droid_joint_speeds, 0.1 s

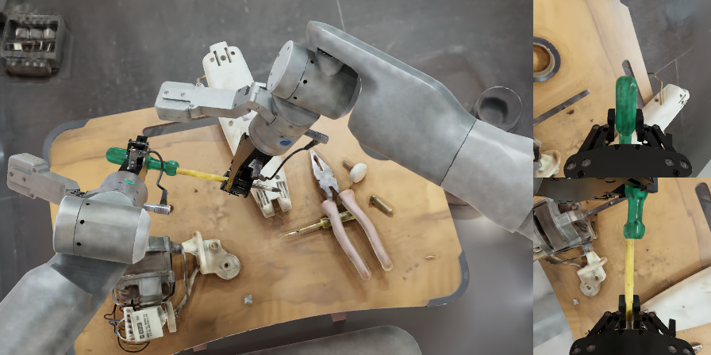R joints 47 12 -66 -67 16 60 48, 409 46 115, -8 42 -90, 90 -36 -25, 7. L joints -21 38 50 -101 -123 -27 56, 459 161 117, 55 -8 -83, 77 -33 54, 22. Camera 145 47 991, 28 -6 -96, -19 -98 0

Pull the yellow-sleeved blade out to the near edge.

[-0.04, 0.13, 0.01, -0.11, 0.00, -0.01, 0.00, 1.00, 0.00, 0.01, -0.03, 0.02, -0.01, 0.02, 0.00, 1.00]
